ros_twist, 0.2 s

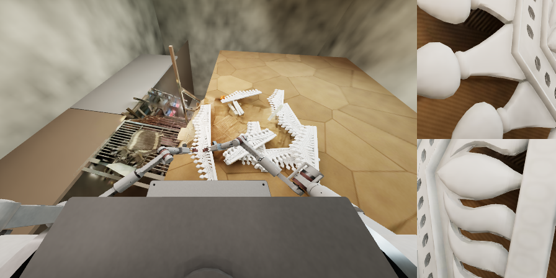R 585 9 144, 30 53 -79, 31 -84 -44, 78. L 579 125 142, 43 -43 -80, -9 -90 43, 78. Base. Camera 114 -1 955, 59 0 -81, 0 -100 0

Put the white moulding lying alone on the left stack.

right_twist: {linear: {x: 0.000, y: 0.000, z: 0.000}, angular: {x: 0.00, y: 0.00, z: 0.00}}
right_gripper: {position: 0.076}
left_twist: {linear: {x: 0.001, y: 0.000, z: -0.002}, angular: {x: 0.00, y: 0.00, z: 0.00}}
left_gripper: {position: 0.078}
cmd_vel: {linear: {x: 0.044, y: 0.021}, angular: {z: 0.00}}
